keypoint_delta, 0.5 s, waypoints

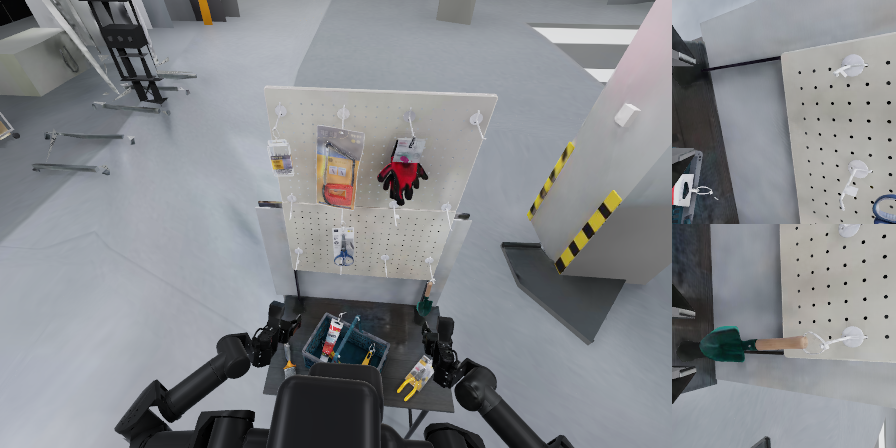R 342 1069 541, 10 50 86, 99 0 -12, 36. L -164 1071 587, 27 50 82, 95 0 -31, 60. Camera 1406, 0 71 70, 100 0 0

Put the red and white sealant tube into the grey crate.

done
